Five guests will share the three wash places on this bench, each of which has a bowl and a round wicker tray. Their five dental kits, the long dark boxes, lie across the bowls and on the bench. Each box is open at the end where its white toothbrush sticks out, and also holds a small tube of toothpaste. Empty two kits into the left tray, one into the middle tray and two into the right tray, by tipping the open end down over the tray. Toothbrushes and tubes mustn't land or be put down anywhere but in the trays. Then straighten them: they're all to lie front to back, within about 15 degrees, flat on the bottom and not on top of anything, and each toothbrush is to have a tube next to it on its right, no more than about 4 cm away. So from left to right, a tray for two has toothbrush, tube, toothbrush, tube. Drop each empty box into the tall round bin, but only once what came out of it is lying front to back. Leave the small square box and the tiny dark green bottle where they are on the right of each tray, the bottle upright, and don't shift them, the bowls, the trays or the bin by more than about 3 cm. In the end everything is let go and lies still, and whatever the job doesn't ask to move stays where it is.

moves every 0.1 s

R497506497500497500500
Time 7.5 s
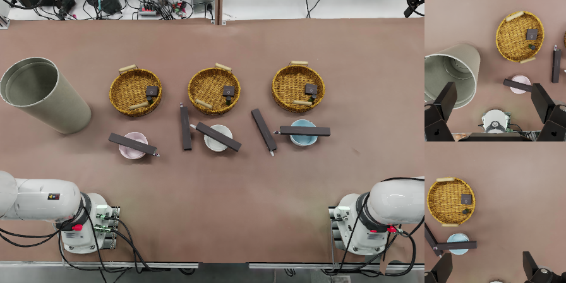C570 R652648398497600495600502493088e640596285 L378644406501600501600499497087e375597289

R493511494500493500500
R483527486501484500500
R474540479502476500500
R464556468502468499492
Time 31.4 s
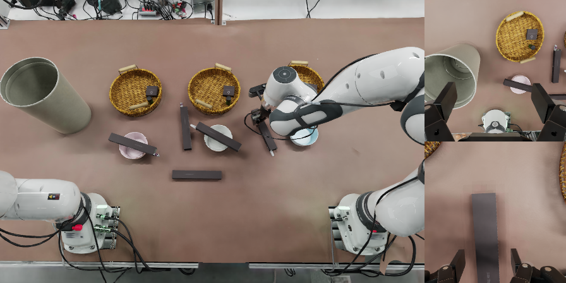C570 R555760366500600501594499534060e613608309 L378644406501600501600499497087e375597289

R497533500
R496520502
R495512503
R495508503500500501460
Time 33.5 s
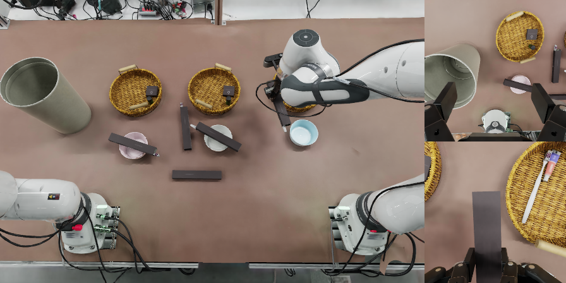C570 R568732384501600506597497524035e623601299 L378644406501600501600499497087e375597289

R546498565498509503490
R542500567498509503490
R540502568498508503490
R538503569498508503490
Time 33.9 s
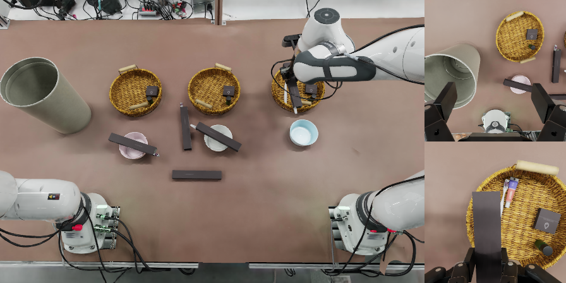C570 R582730402501600508599497515035e625603305 L378644406501600501600499497087e375597289

R537505568499508503490
R536507566501508503490
R531509558502506503490
R527511551503505503490
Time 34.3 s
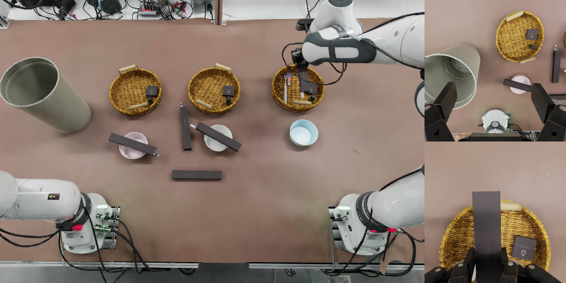C570 R596731422502599511600497503035e627608315 L378644406501600501600499497087e375597289

R518510539503503503490
R511508530503501503490
R504506518501500503490
R500504510500499503490
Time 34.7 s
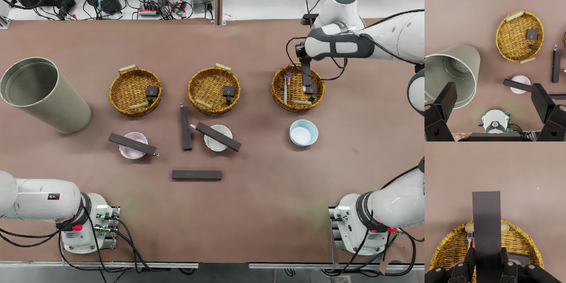C570 R601733430502599514600498500035e627611320 L378644406501600501600499497087e375597289

R499502506500498503490
R498502504500498503490
R499502504499498503490
R499502503499498503490
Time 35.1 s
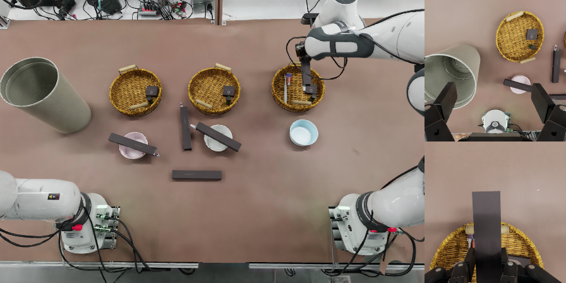C570 R601733431502599515600498500035e627612320 L378644406501600501600499497087e375597289

R498502502499499503490
R497502502
R496502501
R496501500
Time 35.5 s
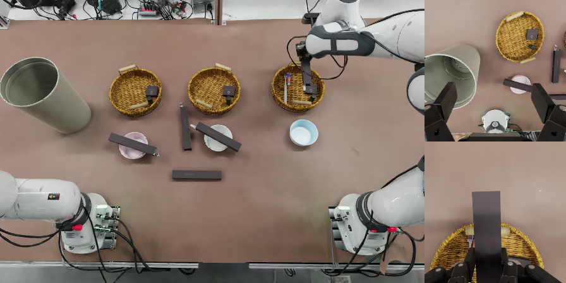C570 R601733432500599514600500501034e628612321 L378644406501600501600499497087e375597289

R498500500
hold
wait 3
R500502498501500499490
R500505498503499499490
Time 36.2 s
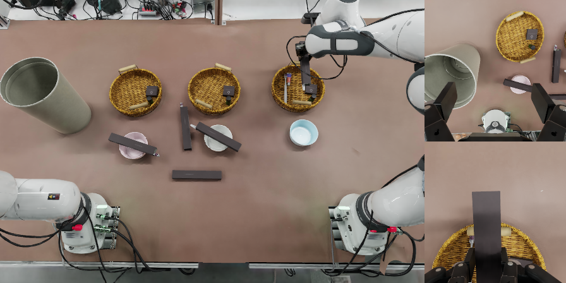C570 R600733432499599514600501501034e628612321 L378644406501600501600499497087e375597289

R500511496507499499490
R500517492510499499490
R502521486512499499490
R503520480514499498490
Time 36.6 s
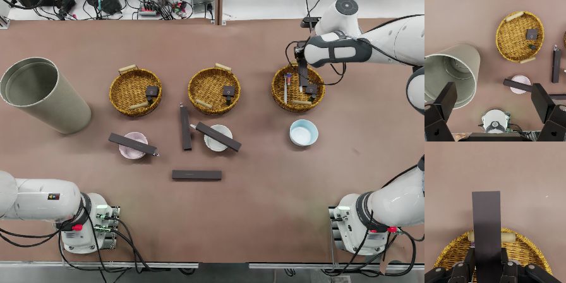C570 R599738433497597524600503502034e627612321 L378644406501600501600499497087e375597289

R504515476514500497490
R504509471515501497490
R503503469514501498490
R503498467514501498490
